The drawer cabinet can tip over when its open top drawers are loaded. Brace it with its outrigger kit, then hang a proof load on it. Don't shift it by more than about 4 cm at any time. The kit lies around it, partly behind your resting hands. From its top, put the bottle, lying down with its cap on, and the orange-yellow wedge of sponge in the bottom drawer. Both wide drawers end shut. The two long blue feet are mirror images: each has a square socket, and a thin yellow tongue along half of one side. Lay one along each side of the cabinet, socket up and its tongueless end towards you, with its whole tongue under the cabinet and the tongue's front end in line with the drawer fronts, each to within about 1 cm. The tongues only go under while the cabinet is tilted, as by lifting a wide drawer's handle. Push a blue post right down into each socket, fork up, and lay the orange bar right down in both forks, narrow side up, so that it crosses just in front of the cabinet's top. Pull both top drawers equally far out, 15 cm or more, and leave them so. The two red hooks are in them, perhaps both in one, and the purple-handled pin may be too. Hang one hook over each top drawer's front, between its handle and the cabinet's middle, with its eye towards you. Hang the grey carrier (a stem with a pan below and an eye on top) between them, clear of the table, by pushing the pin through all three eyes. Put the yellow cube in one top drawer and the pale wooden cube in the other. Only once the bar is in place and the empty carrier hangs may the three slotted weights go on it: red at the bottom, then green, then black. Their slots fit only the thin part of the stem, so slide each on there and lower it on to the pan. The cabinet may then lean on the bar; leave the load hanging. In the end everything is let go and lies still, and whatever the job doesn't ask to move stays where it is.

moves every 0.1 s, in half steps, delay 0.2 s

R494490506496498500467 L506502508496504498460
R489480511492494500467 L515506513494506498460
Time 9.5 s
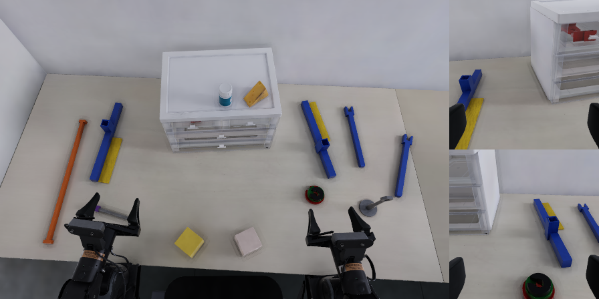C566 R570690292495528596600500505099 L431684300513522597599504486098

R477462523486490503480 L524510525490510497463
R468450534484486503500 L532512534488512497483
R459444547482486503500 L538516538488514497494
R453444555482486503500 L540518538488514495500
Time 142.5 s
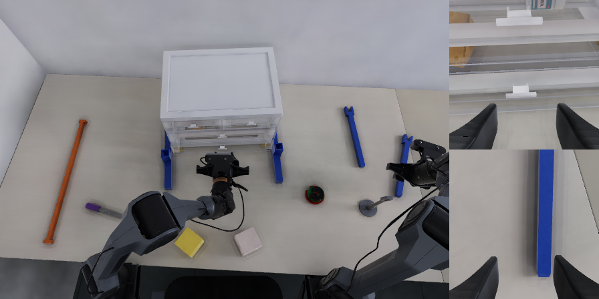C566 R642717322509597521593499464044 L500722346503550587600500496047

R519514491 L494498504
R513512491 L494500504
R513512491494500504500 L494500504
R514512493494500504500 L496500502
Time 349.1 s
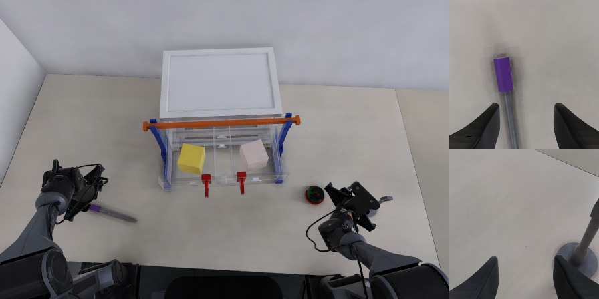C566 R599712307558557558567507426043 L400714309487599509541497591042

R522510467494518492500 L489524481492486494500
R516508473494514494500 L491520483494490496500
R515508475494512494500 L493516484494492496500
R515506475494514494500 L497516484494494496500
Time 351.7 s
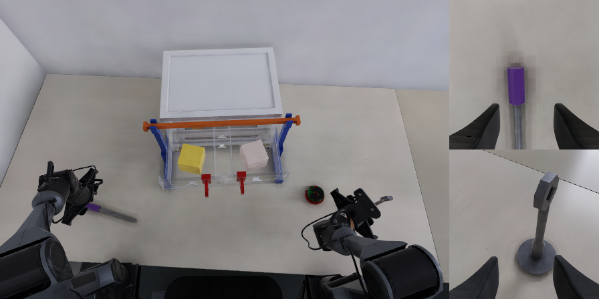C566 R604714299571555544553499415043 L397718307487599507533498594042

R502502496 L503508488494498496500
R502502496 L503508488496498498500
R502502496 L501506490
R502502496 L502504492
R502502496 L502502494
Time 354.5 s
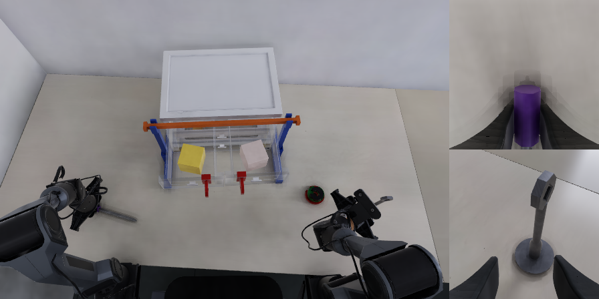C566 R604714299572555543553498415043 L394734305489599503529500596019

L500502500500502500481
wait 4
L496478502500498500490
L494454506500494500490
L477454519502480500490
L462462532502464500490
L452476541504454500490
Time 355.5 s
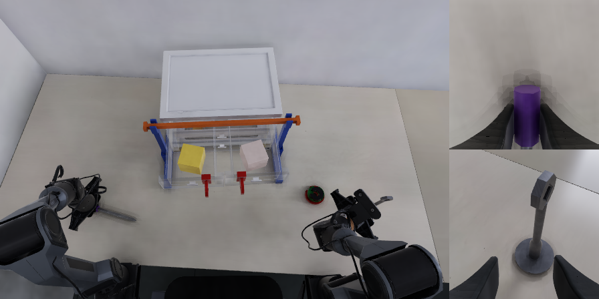C566 R604714299572555543553498415043 L393731305488599502528501596019

L450486541502448500490
L450490539502446498490
L448490539500446498490
L448490539500446498490
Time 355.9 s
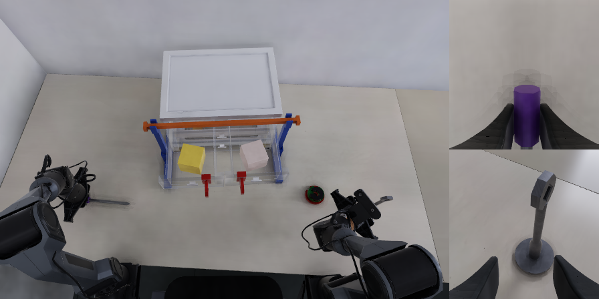C566 R604714299572555543553498415043 L385729312488599501503499600019

L448490539500446498490
L450490539502446498490
L450490539502446500490
L450488539502446500490
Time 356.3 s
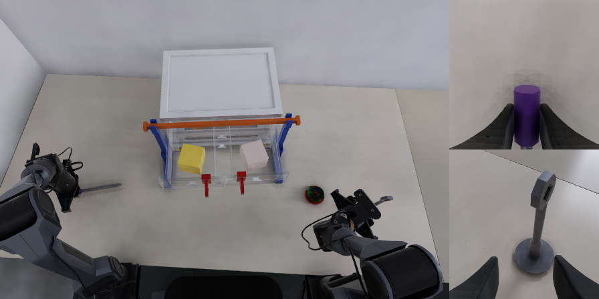C566 R604714299572555543553498415043 L376729318488599497475500597019

L450488539502446498490
L450488539502446498490
L452486539502446498490
L454486537500448498490
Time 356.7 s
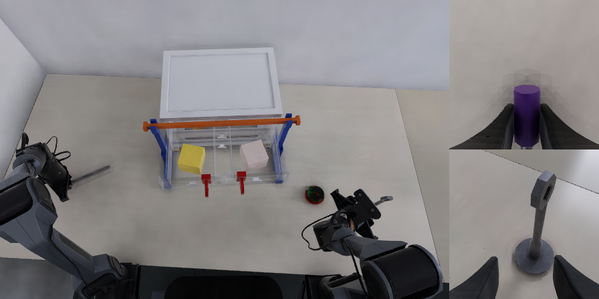C566 R604714299572555543553498415043 L368729324489599495449499586019

L458488535500450498490
L468500526500462498490
L479514519502472498490
L491518511502484498490
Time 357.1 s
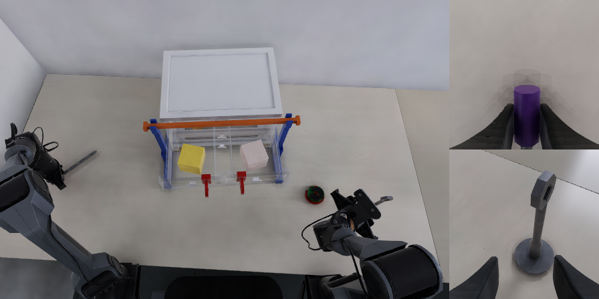C566 R604714299572555543553498415043 L360730329491599492429499571019

L496516508502490498490
L497502510504494500490
L495494512504496502490
L497492510504496502518
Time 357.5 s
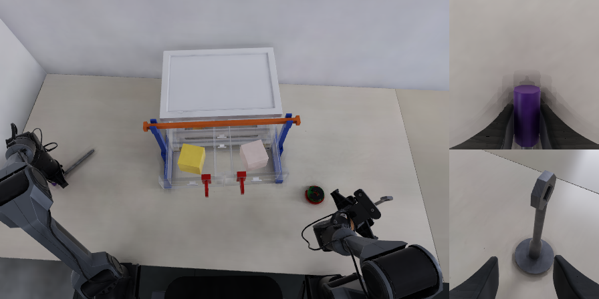C566 R604714299572555543553498415043 L360734329493599490426502567019

L497492510504496502518
L497492510504496502515
L496492508
L496492508
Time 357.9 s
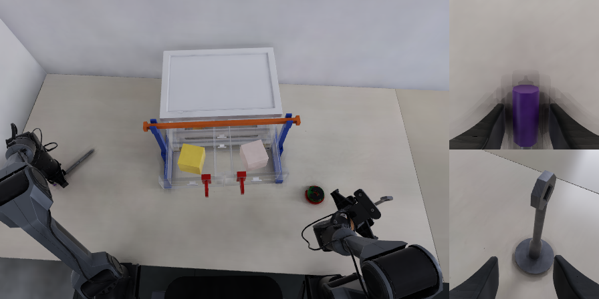C566 R604714299572555543553498415043 L360734329493599490425501566035

L496492508
L496492508
L496492508
L496492508
L498466508
L498440508
L498444506
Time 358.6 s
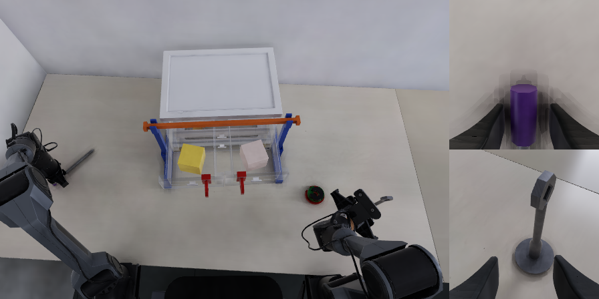C566 R604714299572555543553498415043 L359734330492599491425500566035

L500456502
L502474502
L502482500
L502482502
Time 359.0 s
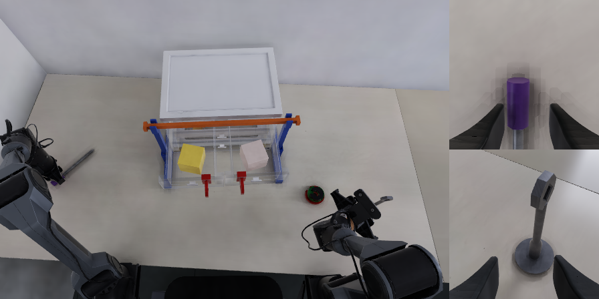C566 R604714299572555543553498415043 L359729330492599491424499565035

L502482502
L502482502
L502482502
L502484502
L502482502
L500486502
L500488502
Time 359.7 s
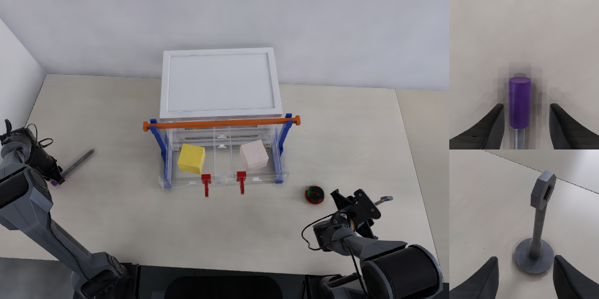C566 R604714299572555543553498415043 L359728330492599491424500565035

L500488502
L500488502
L500488502
L500490502
L500494500
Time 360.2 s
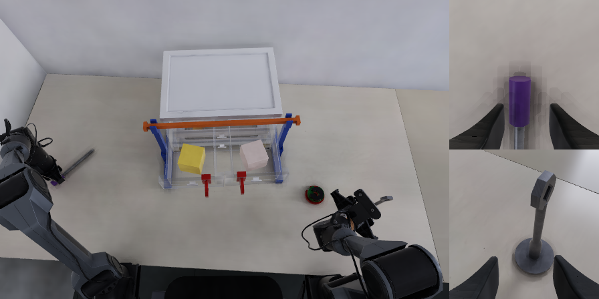C566 R604714299572555543553498415043 L359728330492599491424499565035

hold
hold
hold
hold
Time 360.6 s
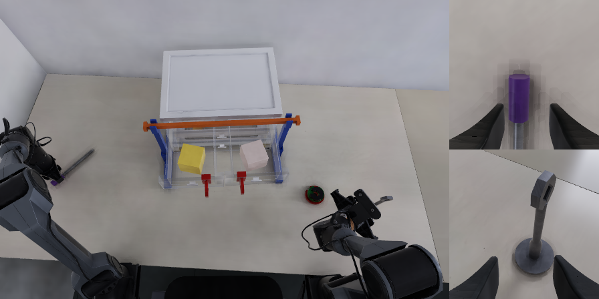C566 R604714299572555543553498415043 L359727331492599492424499565035

L500486498500516502506
L500472498502532504506
L500476496502544506500
L500490494500550506500
L498502494500552508500
L496504498501552510500
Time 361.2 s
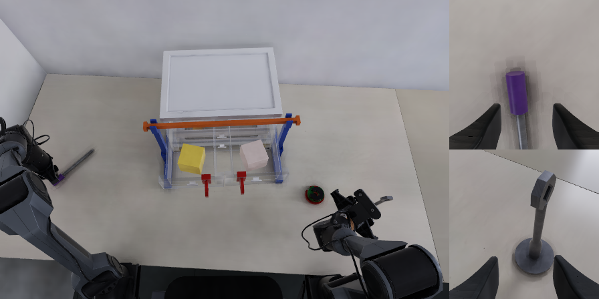C566 R604714299572555543553498415043 L359722330490599495437498577040

L494504498503552510500
L492502498503554512500
L492502500503554512500
L492502498503554512500
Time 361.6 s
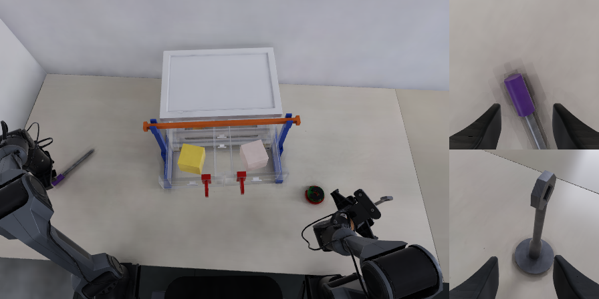C566 R604714299572555543553498415043 L359722330486599499460495592040

L492502498503554510500
L492502498503554510500
L492502498503552510500
L494504500503552510500
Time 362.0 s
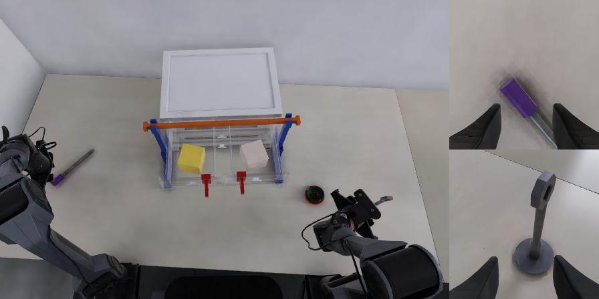C566 R604714299572555543553498415043 L359721330482598505489493599040

L496504500505550510500
L496502502505552510500
L496502502505552510500
L496500502505550510500
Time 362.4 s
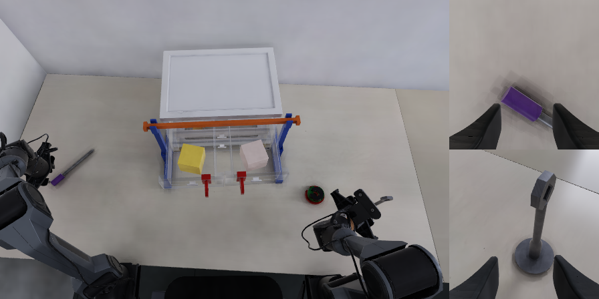C566 R604714299572555543553498415043 L358721329480597512518492598040

L496502502504550508500
L496502502504550508500
L496502500505550510500
L496500500505550510500
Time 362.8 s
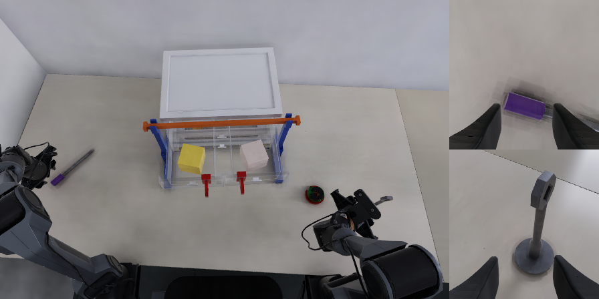C566 R604714299572555543553498415043 L358721329482597518544491589040

L496500500505550510500
L496500500505550510500
L496500500505550510500
L496500500505550510500
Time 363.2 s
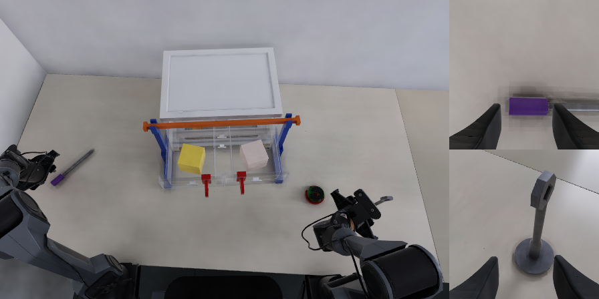C566 R604714299572555543553498415043 L358720329485596525568492573040

L496500500505550510500
L498502498503550510500
L498502496503550510500
L502504496502550508500
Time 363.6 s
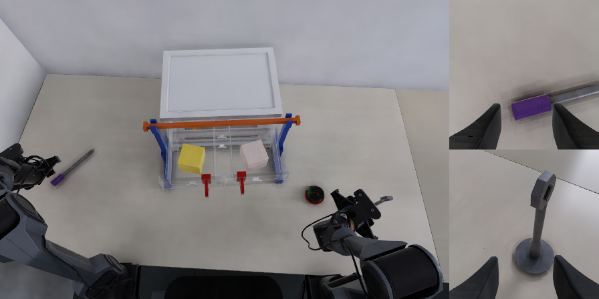C566 R604714299572555543553498415043 L357720329488594531586494551040

L502504496500550506500
L502504496500550506500
L500504498500550506500
L500506498500550506500
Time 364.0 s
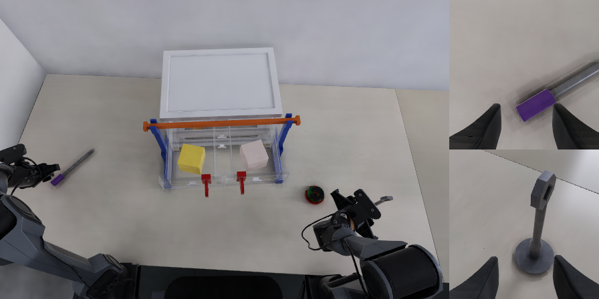C566 R604714299572555543553498415043 L357719328493593535597498525040

L500506498500550506500
L500508498500548506500
L500508498502548506500
L500508498502548504500
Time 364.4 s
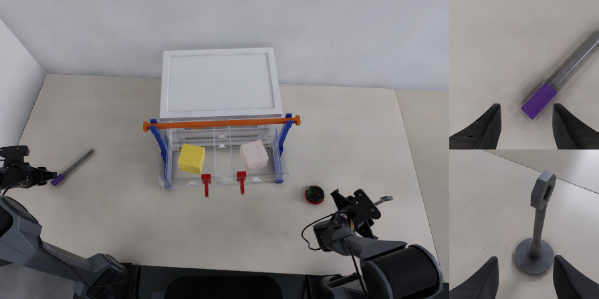C566 R604714299572555543553498415043 L357718328499593537600502497040

L500508498500550504500
L502506498500548504500
L502508498500542504500
L502508496500536502500
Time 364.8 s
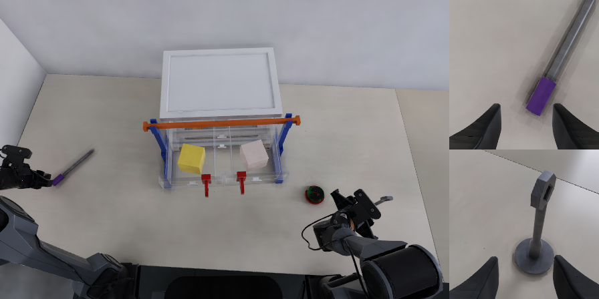C566 R604714299572555543553498415043 L356718327506593537595506470040

L502510496500524500500
L502510498500514500500
L502510498498508498500
L502512500498506498500
